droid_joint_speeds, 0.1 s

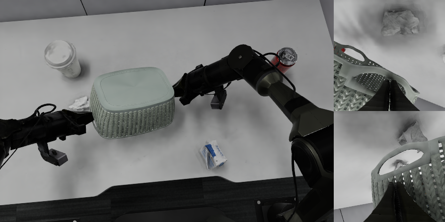R joints 17 112 -75 55 57 113, 349 -43 127, -2 72 -69, -78 43 46, 0. L joints 6 82 -42 -61 52 -114, 292 178 160, 33 -66 -68, 41 75 -52, 0. Camera 99 -2 859, 26 -2 -96, -9 -100 0

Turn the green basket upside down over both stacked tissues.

[0.06, 0.02, -0.04, -0.07, 0.01, 0.09, 1.00, 0.05, -0.05, 0.06, 0.06, 0.04, -0.03, 1.00]
